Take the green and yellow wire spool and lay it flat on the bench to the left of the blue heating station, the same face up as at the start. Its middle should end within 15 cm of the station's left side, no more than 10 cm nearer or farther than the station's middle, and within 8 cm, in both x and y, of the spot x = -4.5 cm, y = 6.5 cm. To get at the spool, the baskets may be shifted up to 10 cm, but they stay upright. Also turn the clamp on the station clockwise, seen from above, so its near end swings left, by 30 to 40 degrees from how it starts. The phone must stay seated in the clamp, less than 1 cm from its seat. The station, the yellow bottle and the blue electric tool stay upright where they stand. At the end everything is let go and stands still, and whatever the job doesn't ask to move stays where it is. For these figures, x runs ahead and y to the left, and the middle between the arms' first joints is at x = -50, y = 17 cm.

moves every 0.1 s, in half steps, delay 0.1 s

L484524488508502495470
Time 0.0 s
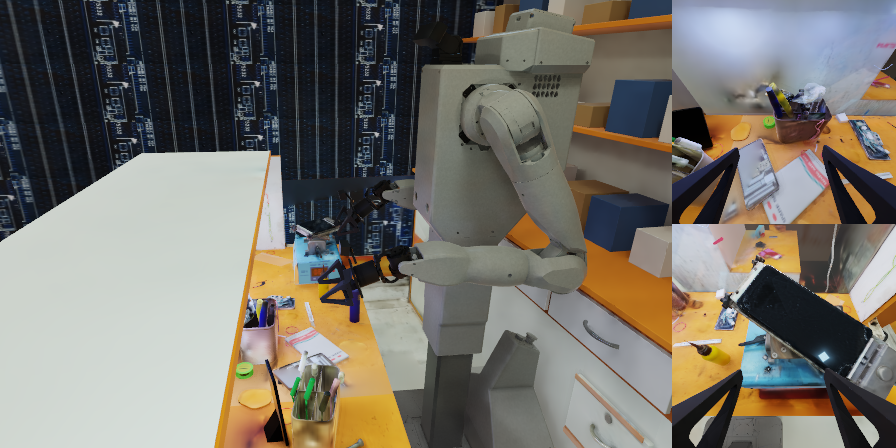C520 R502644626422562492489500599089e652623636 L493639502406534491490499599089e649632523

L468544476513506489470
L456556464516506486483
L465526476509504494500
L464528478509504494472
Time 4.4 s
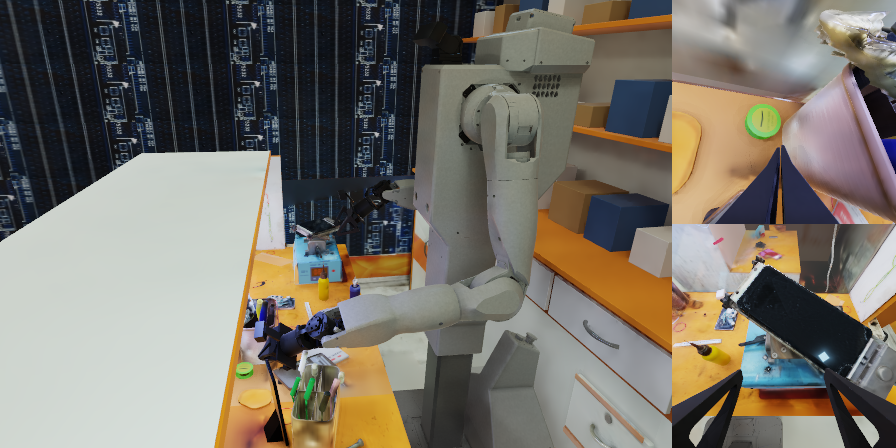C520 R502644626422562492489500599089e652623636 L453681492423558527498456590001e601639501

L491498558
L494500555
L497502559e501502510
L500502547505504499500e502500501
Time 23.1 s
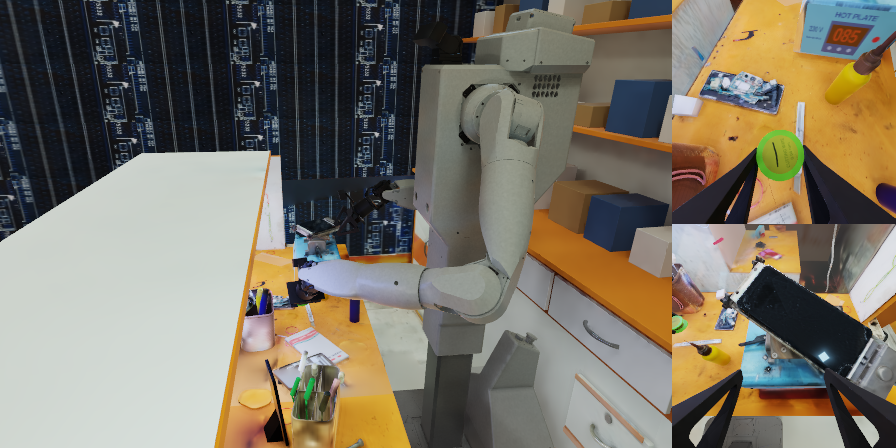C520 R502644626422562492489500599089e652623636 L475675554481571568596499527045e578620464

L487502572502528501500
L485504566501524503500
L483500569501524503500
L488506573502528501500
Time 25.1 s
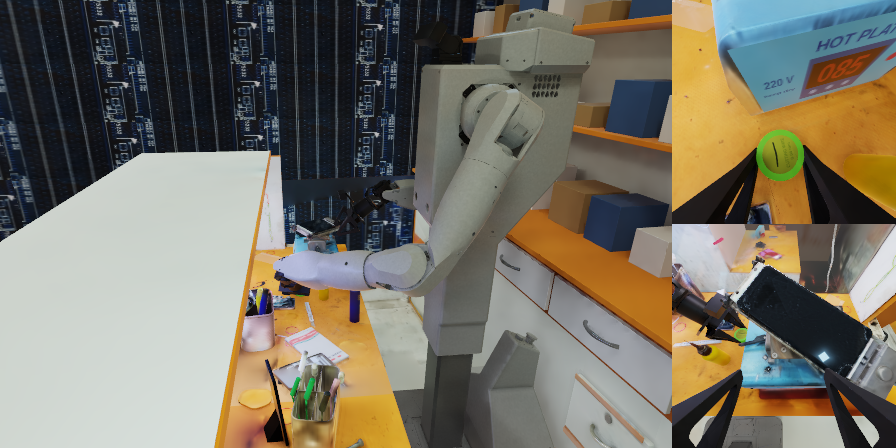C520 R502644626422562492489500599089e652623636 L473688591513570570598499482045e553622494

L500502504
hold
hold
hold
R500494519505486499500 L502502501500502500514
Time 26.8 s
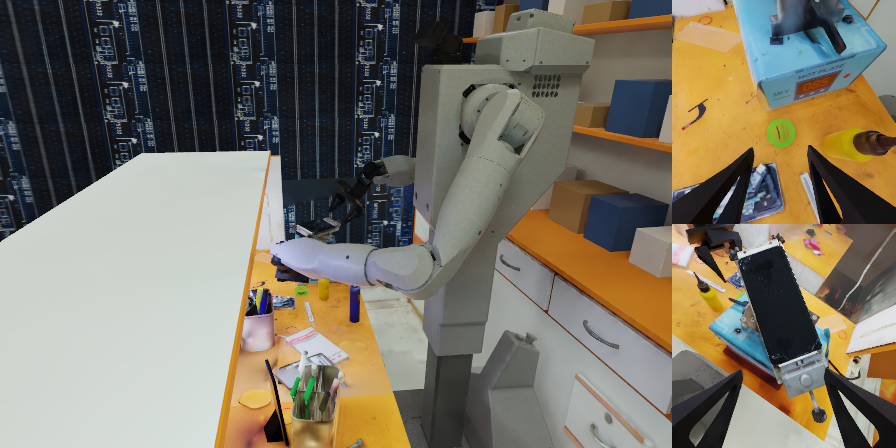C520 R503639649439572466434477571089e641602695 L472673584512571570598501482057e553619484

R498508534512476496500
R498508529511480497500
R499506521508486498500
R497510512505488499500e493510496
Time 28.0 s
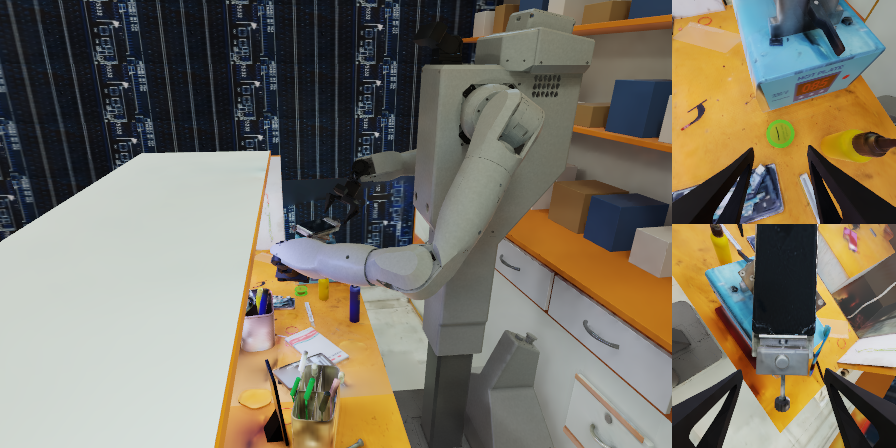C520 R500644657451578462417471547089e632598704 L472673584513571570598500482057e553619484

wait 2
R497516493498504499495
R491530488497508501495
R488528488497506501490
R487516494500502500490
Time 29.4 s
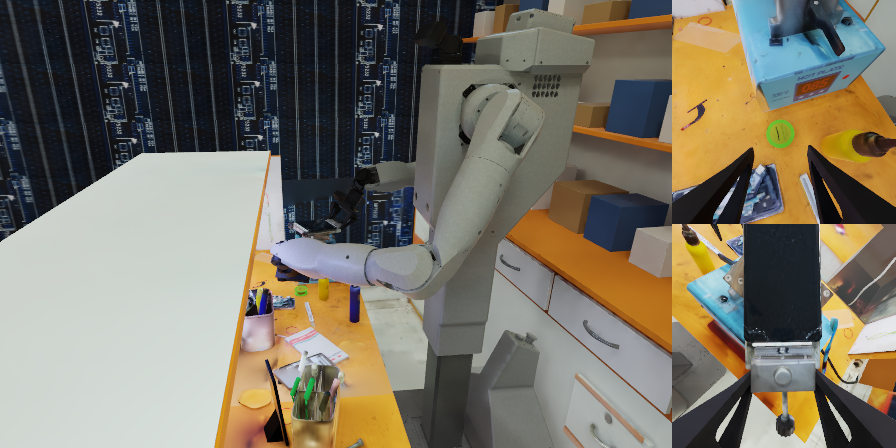C520 R501651652444576467429475566062e639609689 L472673584513571570598500482057e553619484

R515506479488524500495e536534419
R515506479491524499505e532530421
R515506479491524499500
R514506481491524499500
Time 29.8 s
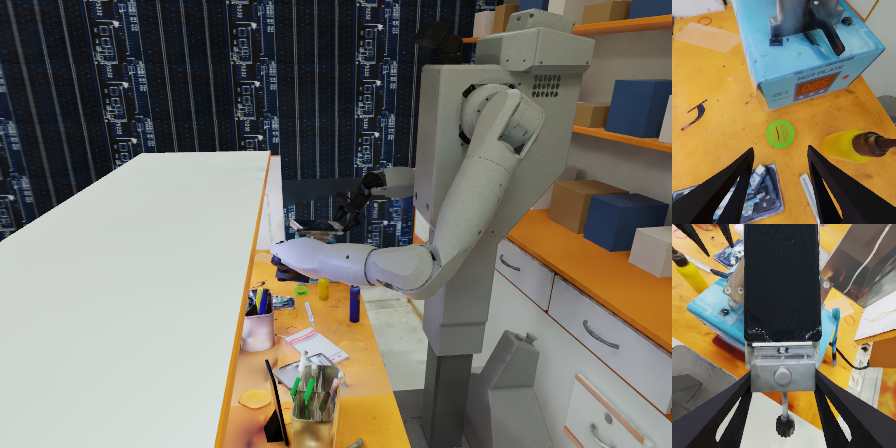C520 R505652649438574473443481580062e646615674 L472673584513571570598500482057e553619484

R508502486494514499500
R506502487496510500500
R506502487496512500500e511516443
R509506485494516499500e513520426
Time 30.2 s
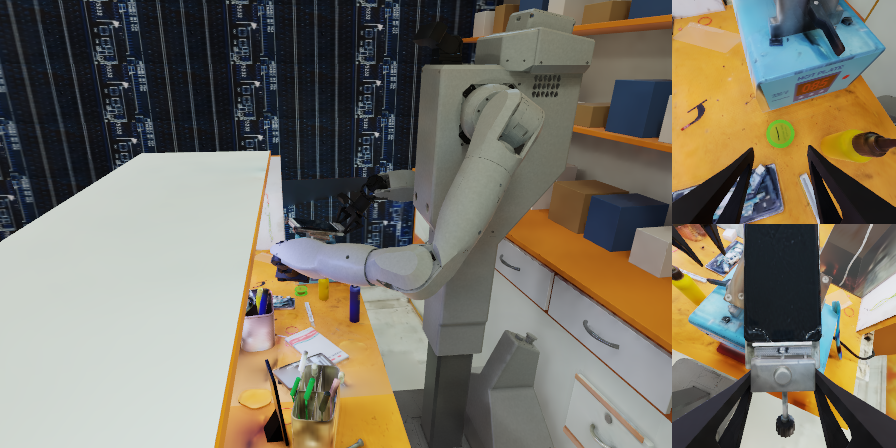C520 R506652646435572477452484587062e650618662 L472673584513571570598500482057e553619484

R508506484492518498500
R507502485494516499500
R505502491496508500500
R502502497
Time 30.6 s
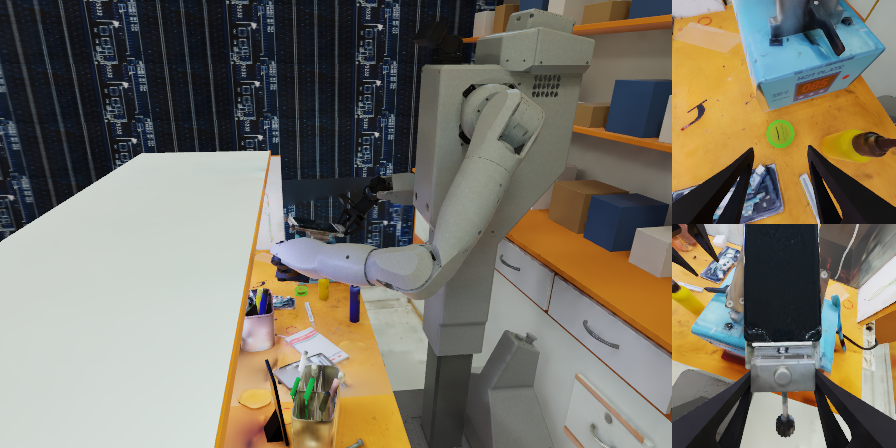C520 R507653644433572481461487591062e652621652 L472673584513571570598500482057e553619484

R501500498
hold
hold
R500500500501500498524
R500500500501500498524
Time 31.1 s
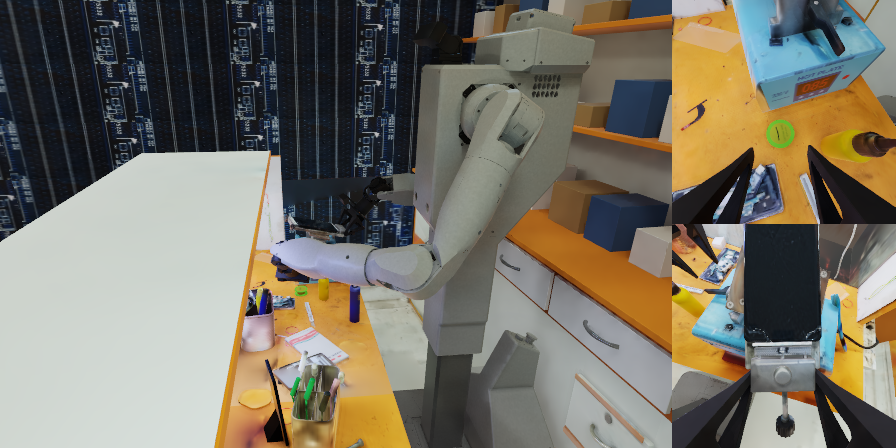C520 R507653644433572481462488592066e652621650 L472673584513571570598500482057e553619484

R518480504500500500515
R536458510
R560438518e555464482
R571432518e565456474
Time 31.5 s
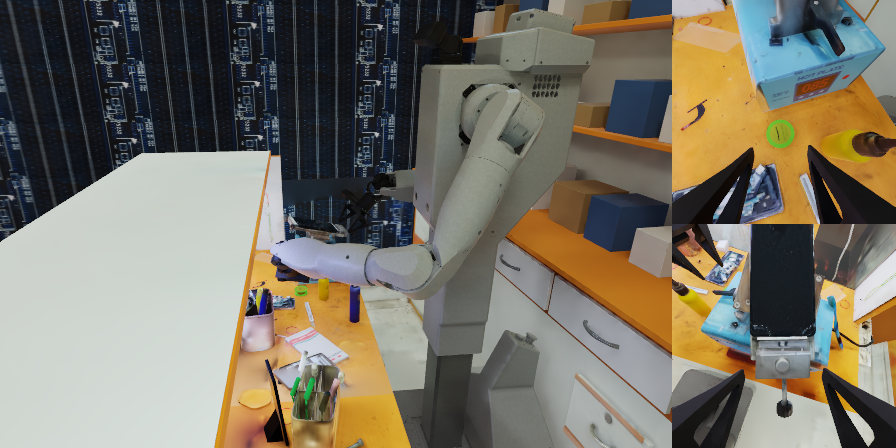C520 R513645645433572480460488591084e657618650 L472673584513571570598500482057e553619484

R546458509
R521488501
hold
hold
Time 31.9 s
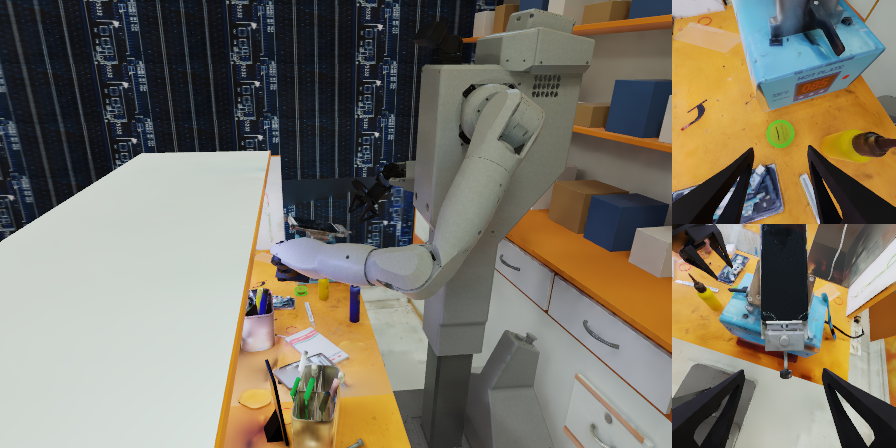C520 R519640647433572481461488591084e663613648 L472673584513571570598500482057e553619484

hold
hold
hold
hold
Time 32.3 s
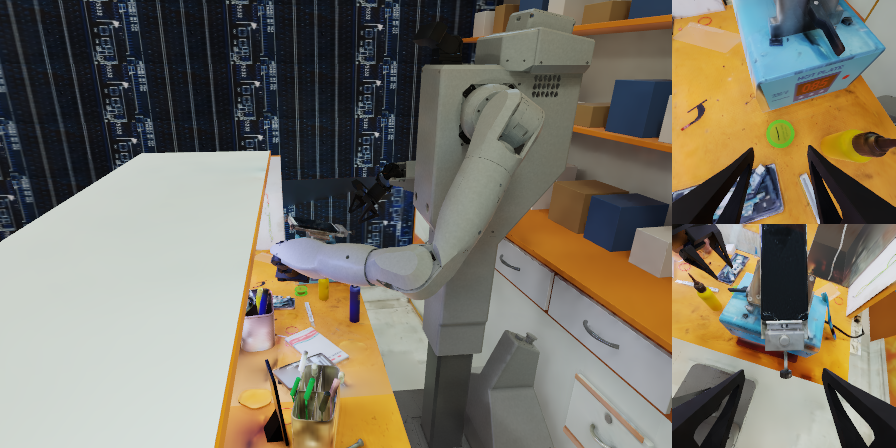C520 R519640647433572481461488591084e663613648 L472673584513571570598500482057e553619484

hold
hold
hold
hold
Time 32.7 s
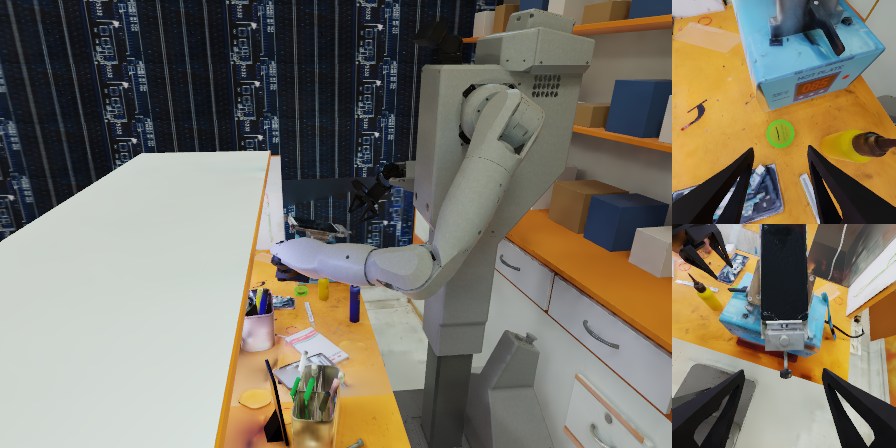C520 R519640647433572481461488591084e663613648 L472673584513571570598500482057e553619484

hold
hold
hold
hold
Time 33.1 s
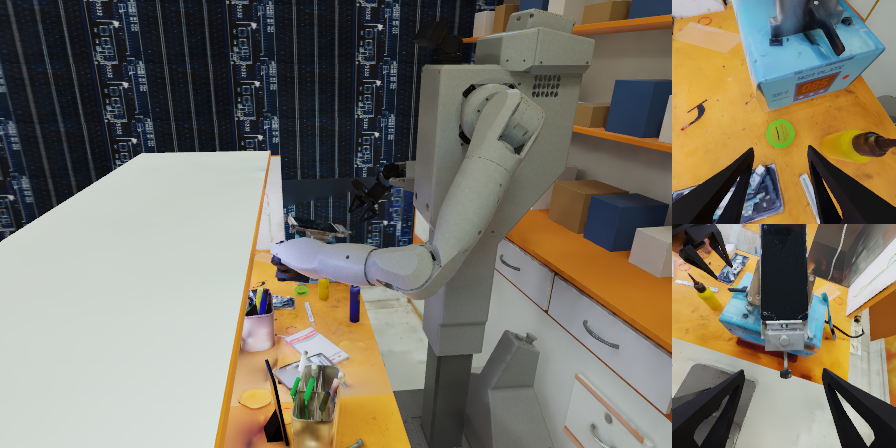C520 R519640647433572481461488591084e663613648 L472673584513571570598500482057e553619484

done
